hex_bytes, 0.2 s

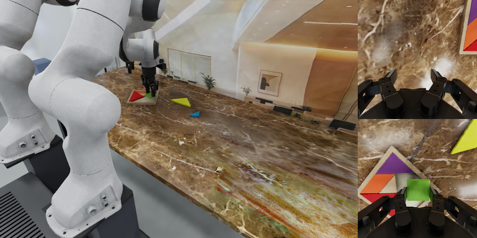R -156 528 1084, -1 100 0, 65 0 -76, 45. L -302 490 1333, -1 100 -1, -4 -1 -100, 70. Camera 578, 0 54 84, 100 0 0

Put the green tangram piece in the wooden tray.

80A7998128037FC7D4F238008008008008008002DC
